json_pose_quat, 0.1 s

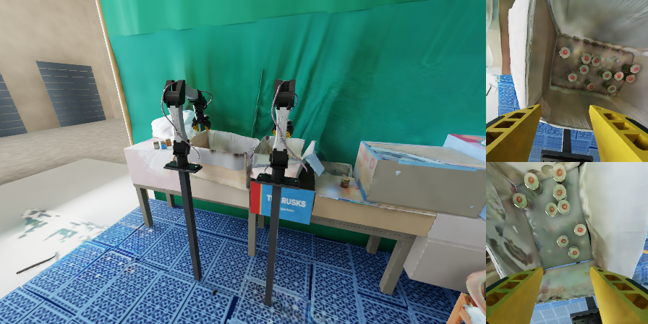R 357 -242 472, 18 -7 -98, -26 -96 2, 64. L 321 318 479, 27 4 -96, 14 -99 0, 64. Camera -818 -370 767, 88 30 -38, 32 -95 0
{"right": {"position": [0.357, -0.242, 0.472], "rotation": [0.021, 0.987, -0.131, 0.094], "gripper": 0.064}, "left": {"position": [0.321, 0.318, 0.479], "rotation": [0.011, -0.988, -0.068, -0.137], "gripper": 0.064}}

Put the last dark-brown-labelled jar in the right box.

{"right": {"position": [0.357, -0.283, 0.470], "rotation": [0.022, 0.984, -0.135, 0.113]}, "left": {"position": [0.321, 0.317, 0.479], "rotation": [0.011, -0.988, -0.068, -0.136]}}
